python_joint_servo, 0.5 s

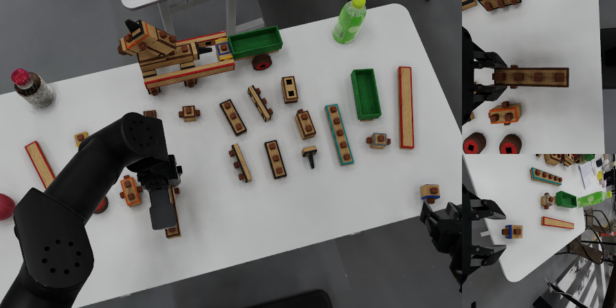R joints 24 -86 50 -114 -83 -33 -37, 272 -451 56, 68 -19 -70, -27 -96 -1, 50. L joints -83 16 -126 -50 -25 -47 -37, 487 142 55, -1 1 -100, 4 100 1, 31. Camera 239 46 1045, 27 -7 -96, -25 -97 0
right.servo_j([0.420, -1.493, 0.878, -1.993, -1.450, -0.577, -0.644])
right.gripper.move(0.050)
left.servo_j([-1.442, 0.275, -2.191, -0.879, -0.443, -0.820, -0.639])
left.gripper.move(0.031)

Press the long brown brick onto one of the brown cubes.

left.servo_j([-1.516, 0.362, -2.112, -1.002, -0.119, -0.719, -0.868])
left.gripper.move(0.000)
